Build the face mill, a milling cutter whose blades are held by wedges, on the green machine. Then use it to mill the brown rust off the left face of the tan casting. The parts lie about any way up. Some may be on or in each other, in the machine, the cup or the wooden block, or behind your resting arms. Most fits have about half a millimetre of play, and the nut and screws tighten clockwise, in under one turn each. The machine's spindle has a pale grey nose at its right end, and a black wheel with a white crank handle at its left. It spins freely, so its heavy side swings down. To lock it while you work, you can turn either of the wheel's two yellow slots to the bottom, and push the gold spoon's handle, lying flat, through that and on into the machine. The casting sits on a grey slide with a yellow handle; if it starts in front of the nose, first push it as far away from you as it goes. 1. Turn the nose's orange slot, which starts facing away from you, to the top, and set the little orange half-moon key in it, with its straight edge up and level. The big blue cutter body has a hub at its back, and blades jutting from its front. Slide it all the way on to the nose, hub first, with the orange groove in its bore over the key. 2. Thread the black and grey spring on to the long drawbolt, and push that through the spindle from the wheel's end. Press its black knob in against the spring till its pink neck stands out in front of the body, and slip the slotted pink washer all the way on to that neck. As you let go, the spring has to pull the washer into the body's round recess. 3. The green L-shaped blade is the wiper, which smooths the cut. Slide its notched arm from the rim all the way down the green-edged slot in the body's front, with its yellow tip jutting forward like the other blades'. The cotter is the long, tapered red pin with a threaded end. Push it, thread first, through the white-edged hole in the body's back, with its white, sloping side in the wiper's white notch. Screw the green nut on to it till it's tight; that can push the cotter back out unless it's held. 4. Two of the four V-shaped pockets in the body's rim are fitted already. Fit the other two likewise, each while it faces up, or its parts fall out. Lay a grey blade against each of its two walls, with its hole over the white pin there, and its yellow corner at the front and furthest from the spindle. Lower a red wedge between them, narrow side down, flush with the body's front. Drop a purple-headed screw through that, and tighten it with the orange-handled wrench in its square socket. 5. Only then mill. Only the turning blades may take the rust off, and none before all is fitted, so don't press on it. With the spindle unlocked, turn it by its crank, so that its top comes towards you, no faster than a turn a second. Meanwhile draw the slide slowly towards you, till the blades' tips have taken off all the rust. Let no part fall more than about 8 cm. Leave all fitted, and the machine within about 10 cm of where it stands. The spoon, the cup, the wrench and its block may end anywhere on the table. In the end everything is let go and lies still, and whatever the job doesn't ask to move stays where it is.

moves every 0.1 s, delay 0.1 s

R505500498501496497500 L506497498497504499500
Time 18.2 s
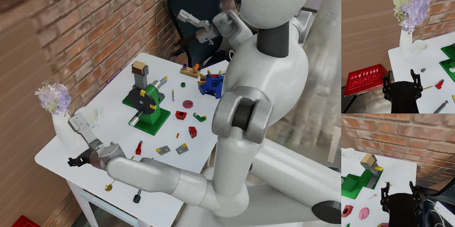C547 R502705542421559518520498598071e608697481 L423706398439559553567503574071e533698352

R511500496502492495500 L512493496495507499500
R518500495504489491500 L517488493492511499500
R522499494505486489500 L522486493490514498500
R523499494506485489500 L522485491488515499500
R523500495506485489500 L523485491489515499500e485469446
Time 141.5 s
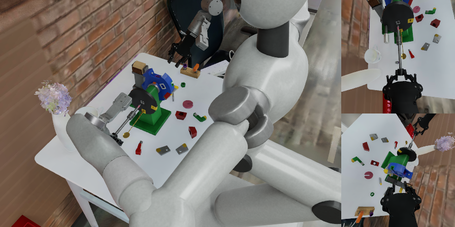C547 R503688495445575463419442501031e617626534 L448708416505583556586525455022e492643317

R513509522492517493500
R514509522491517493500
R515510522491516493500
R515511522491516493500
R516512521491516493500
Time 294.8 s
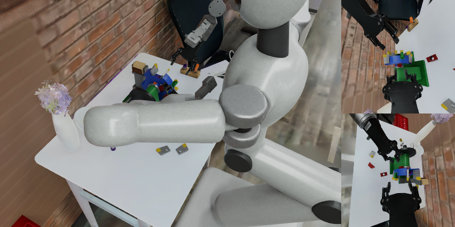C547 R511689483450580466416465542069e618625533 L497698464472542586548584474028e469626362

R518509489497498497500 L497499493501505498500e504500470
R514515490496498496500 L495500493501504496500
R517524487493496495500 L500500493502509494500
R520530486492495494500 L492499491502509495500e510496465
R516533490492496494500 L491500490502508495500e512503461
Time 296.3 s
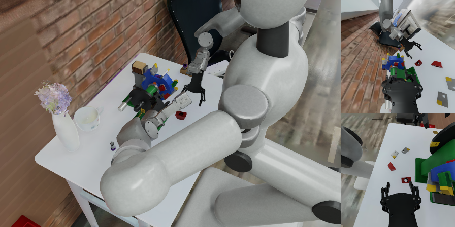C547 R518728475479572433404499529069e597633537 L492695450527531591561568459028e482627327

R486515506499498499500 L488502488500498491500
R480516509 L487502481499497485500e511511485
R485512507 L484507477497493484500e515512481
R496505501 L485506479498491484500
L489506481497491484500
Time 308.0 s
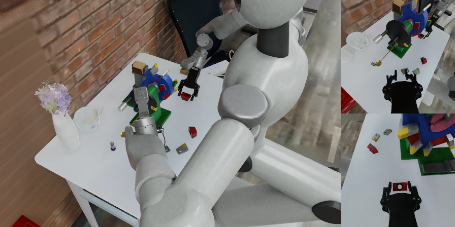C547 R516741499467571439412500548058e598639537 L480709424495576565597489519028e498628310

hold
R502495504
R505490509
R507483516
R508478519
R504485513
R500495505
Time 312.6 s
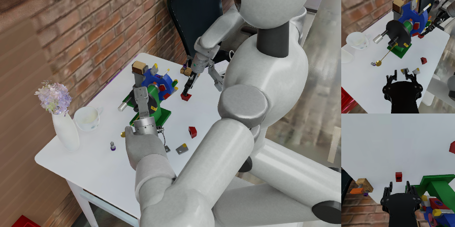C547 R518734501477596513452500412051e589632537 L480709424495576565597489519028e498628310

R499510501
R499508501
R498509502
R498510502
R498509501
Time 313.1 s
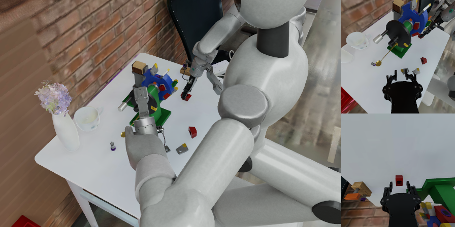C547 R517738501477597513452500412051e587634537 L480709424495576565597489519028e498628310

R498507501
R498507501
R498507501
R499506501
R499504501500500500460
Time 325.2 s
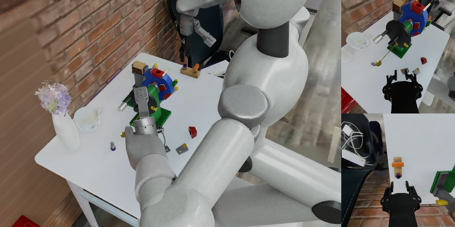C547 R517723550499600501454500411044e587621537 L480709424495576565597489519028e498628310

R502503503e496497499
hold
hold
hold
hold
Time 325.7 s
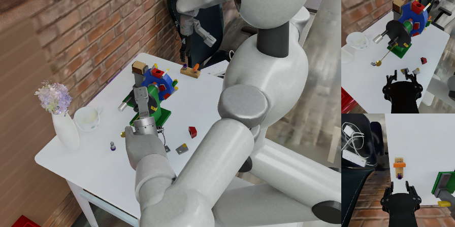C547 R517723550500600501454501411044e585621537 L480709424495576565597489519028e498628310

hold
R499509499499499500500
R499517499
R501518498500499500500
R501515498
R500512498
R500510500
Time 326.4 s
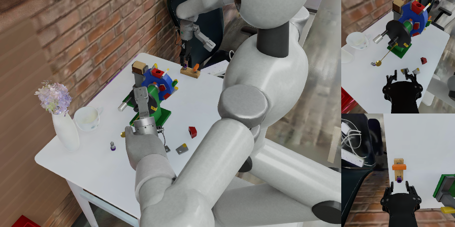C547 R517730550499600500456500410044e584623537 L480709424495576565597489519028e498628310

R500508500
R500507500
R500504500
R500504500
R500505500
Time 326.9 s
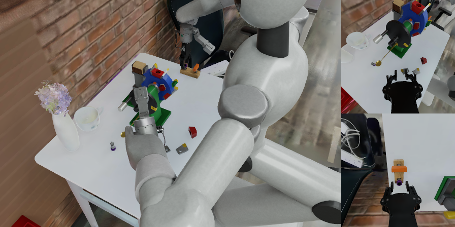C547 R517734550499600500456500410044e582625537 L480709424495576565597489519028e498628310

R500506500
R500503501500499500460
R500501501500499500460
R501500500500500499468
R501500500500500499481
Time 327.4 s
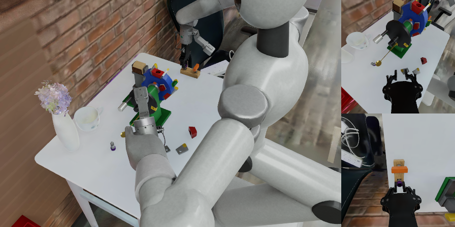C547 R517735550499600500456500410019e582625537 L480709424495576565597489519028e498628310

R501500500500500500481
R501500501500500500481
hold
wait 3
R500494500
R500489500
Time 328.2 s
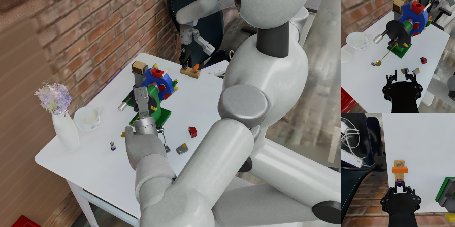C547 R517734550500600500456500410019e582625537 L480709424495576565597489519028e498628310

R499480500
R499473500
R499481501
R499493501
hold
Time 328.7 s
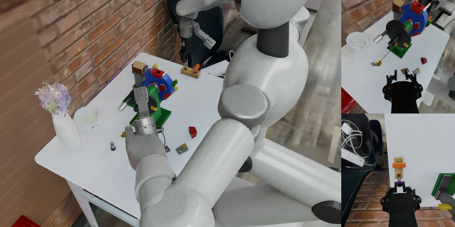C547 R517726550500600500456500410019e585621537 L480709424495576565597489519028e498628310

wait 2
R497490492500505500490
R493481484500510500490
R486470476500514502490
R483463470500516502490
R482459468501517502490
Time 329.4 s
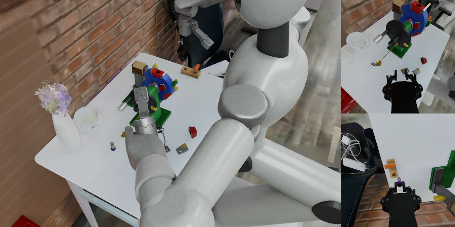C547 R514716540499600499438499422019e585616536 L480709424495576565597489519028e498628310

R482459469501517502490e501488498
R483461468501517502490e499489497
R483463467500517502490
R483465467500517502490
R482467467501517502490
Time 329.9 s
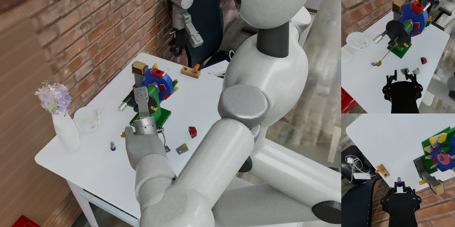C547 R507699525498600500417498444019e584609534 L480709424495576565597489519028e498628310

R484471467501517502490
R483474467501516502490e484473487
R485478468500516502490e482472485
R485479471502515502490
R489487481501510501490
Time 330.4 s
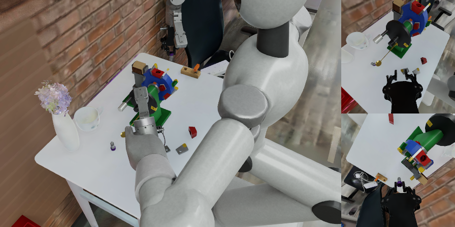C547 R498685508495600501403495478019e576598529 L480709424495576565597489519028e498628310

R489489478500510501490
R487488473500515501490e482481484
R490490480501509501490e486481484
R489490483502510501490
R488490477501514501490
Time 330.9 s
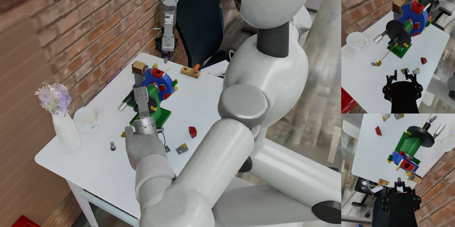C547 R494681497495600502400495499019e569592523 L480709424495576565597489519028e498628310

R489491480501510501490
R491493483500508501490
R491494485500508501490e490488486
R492495486500507501490e490487485
R492495491502506501490
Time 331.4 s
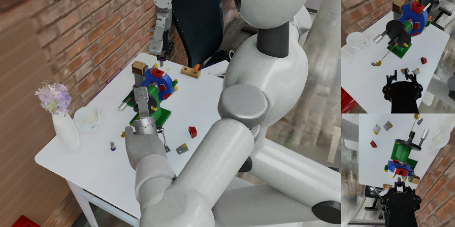C547 R490677487494600503401494516019e564588518 L480709424495576565597489519028e498628310

R494496492501505501490
R495497493500503501490
R496501496
R497504497500502500490e496497494
R498506498e496497494
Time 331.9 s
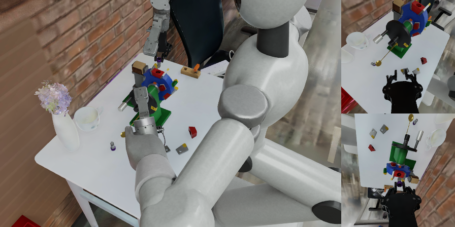C547 R488677485494600503402493521019e562587515 L480709424495576565597489519028e498628310

R497505500
R497504499
R498503499
hold
hold
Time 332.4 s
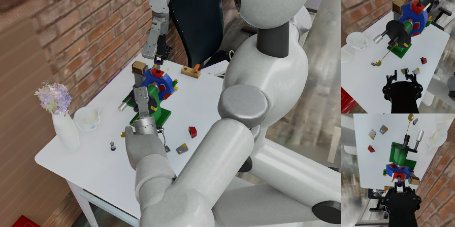C547 R488679484494600504403493522019e560586514 L480709424495576565597489519028e498628310

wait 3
R500501500501501500490
R500503500
R500505499
R501507499
R501507500
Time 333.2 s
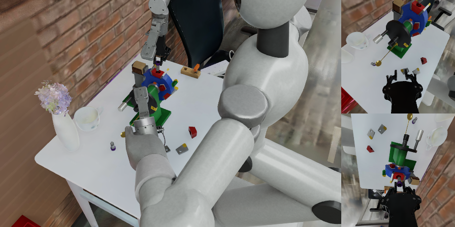C547 R487680484493600505403492523019e559587514 L480709424495576565597489519028e498628310

R501505500
R501505500
R501506500
R501506500
R501506500
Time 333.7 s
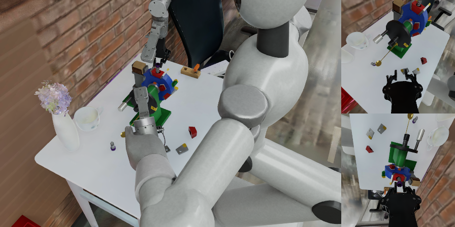C547 R487683484493600505403493523019e558588514 L480709424495576565597489519028e498628310

R501506500
R501507501
R501507501
R501507500
R500500500
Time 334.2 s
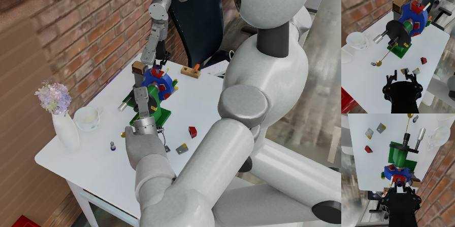C547 R486685485492600505403491523019e558589515 L480709424495576565597489519028e498628310

R500500500500500500490
hold
hold
hold
hold
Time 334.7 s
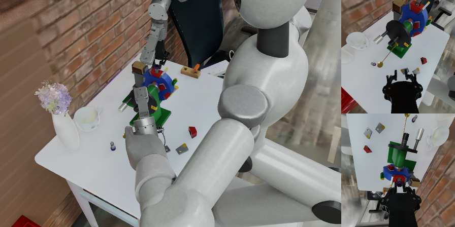C547 R486685485492600505403491523019e557589514 L480709424495576565597489519028e498628310

hold
R501502500
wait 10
R501500500
R501498500
R502498500498499495490
R502498500496499491490
R498498502498500495490
R497499501
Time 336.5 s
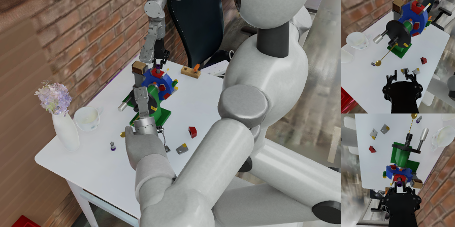C547 R487684485500600501402499522019e556589513 L480709424495576565597489519028e498628310

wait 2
R499499501
R498500501
R497502501
R497504501
R498505501
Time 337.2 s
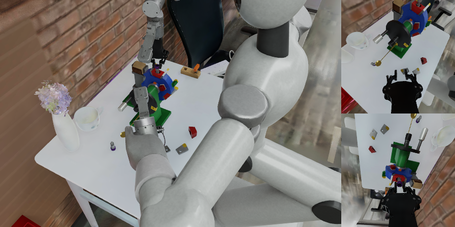C547 R486685485500600501403500522019e555589513 L480709424495576565597489519028e498628310

R498506501
R500500500
R500500500
R500500500
hold
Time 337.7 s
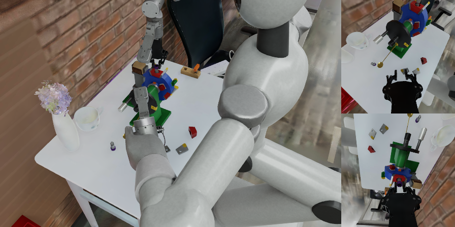C547 R485685485500600501403500522019e555590513 L480709424495576565597489519028e498628310

hold
hold
R500501500
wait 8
R501501500
R502501500
R502501500
R502501499
R501501499
hold
R500501499
hold
R500501500
hold
R500501501
R501501501
R502501501
R502501500
R503501500
R502501499
R502501498
R501501499
R500501499
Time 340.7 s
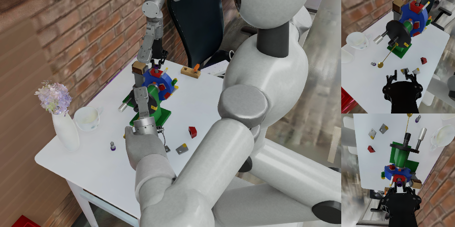C547 R485685485500600502402499522019e555590513 L480709424495576565597489519028e498628310

R500501499
R499502500
R500502501
hold
R501501500
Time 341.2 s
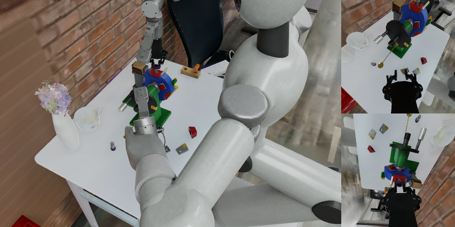C547 R485685485500600501402500522019e554590513 L480709424495576565597489519028e498628310

R502502499
R502502499
R502502500
R502502500
R502502499
R502502499
R502501500
R502501500
R502502499
R502502499
R502503500
R500500500
hold
R500499500
hold
hold
R500500500
R500501500
hold
hold
hold
hold
hold
hold
R501501500
R501500500
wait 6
R501498500
R501496500499500498490
R501496500
R498497501
R498498500
R498498500
R498498500
hold
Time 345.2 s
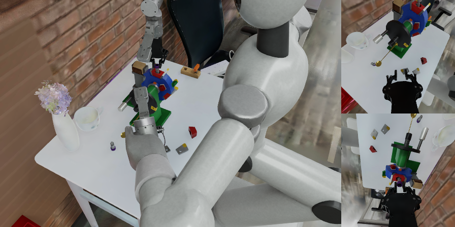C547 R486684485502600501402502522019e554590513 L480709424495576565597489519028e498628310

hold
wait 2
R499501500
R498502500500500501490
R499504500
R500506499
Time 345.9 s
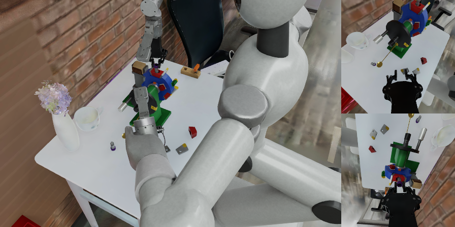C547 R485684485501600501402501522019e554590512 L480709424495576565597489519028e498628310

R501508499
R500500500
hold
hold
hold
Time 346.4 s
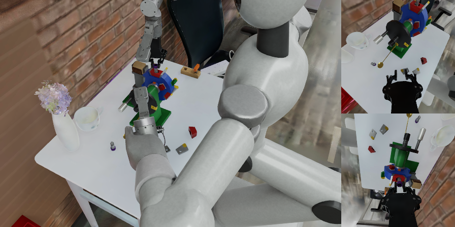C547 R485684486501600501403500522019e554590513 L480709424495576565597489519028e498628310

hold
R500502500
R500503500
R500502500
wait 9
R501502500
R502501500
hold
hold
hold
hold
hold
hold
R502502500
R503502499
R504502499
R504502499
R503502498
R502503498
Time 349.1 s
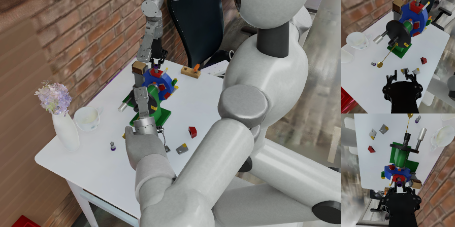C547 R485685485500600501402500522019e554590513 L480709424495576565597489519027e498628310

R501503498
R501503498
R500503499
R500503499
R501503500
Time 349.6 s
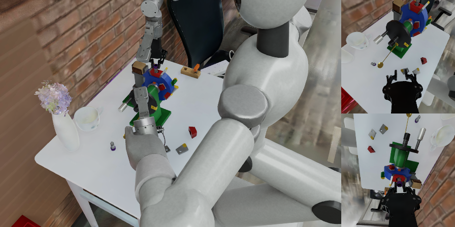C547 R485685485500600501403500523019e554590513 L480709424495576565597489519027e498628310

R502503501
R503503501e499498497
R504503500e500497498
R504503499
R504503499
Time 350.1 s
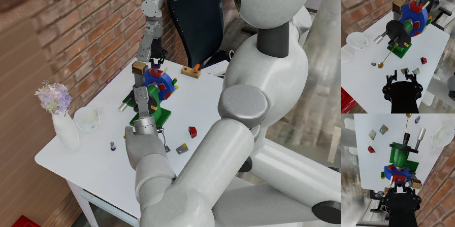C547 R485685486500600500402500522019e555589512 L480709424495576565597489519027e498628310

R504503498
R503503497
R502503497
R501503497
R501503498
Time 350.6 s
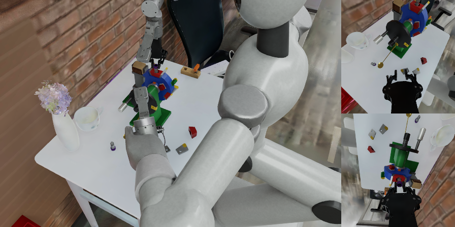C547 R485685485500600501403500523019e554589512 L480709424495576565597489519027e498628310

R500503499
R501503500
R502503501
R502503500
R503503499
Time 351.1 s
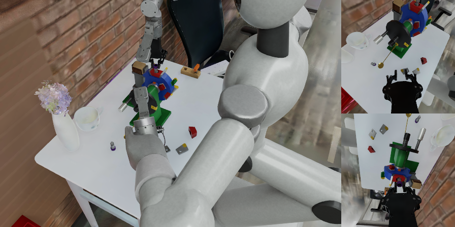C547 R485685486500600501403500522019e554589512 L480709424495576565597489519027e498628310

R503503499
R503503499
R503503499
R503503499
R503503499
R503503499
R503503499
R503503499
R503504499
R503505499
R503507499
R500500500
R500500500500500500490
R500500500
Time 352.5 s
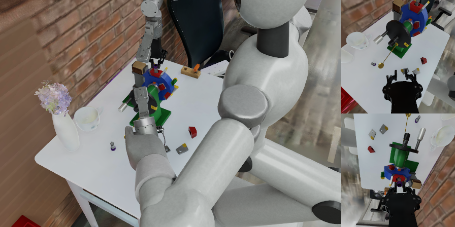C547 R485685486500600501402500522019e554589512 L480709424495576565597489519027e498628310

R501499500
hold
hold
hold
hold
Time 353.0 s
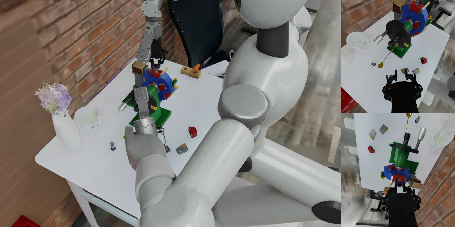C547 R485685486500600501402500522019e554589512 L480709424495576565597489519027e498628310

R500500501
R500501501
hold
hold
hold
hold
hold
hold
hold
R499501500
hold
hold
hold
hold
hold
hold
R501500500
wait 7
R501498500499500498490
R501495500499500496490
R498495500
R498498499
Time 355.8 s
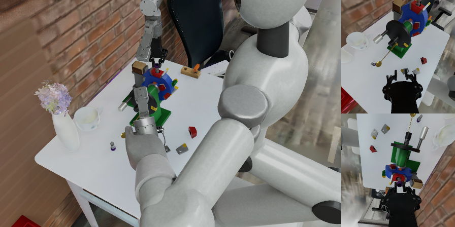C547 R485684486503600500403503522019e554589512 L480709424495576565597489519027e498628310

hold
hold
R498500499
R497501498
R498503498
R499505499
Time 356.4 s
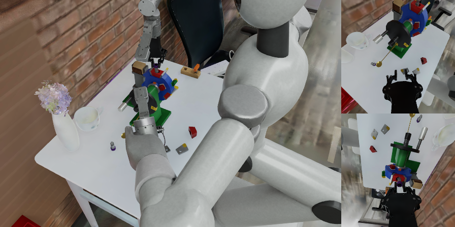C547 R485684486503600500403503522019e553589511 L480709424495576565597489519027e498628310

R500507499
R500500500
R500500500
hold
hold
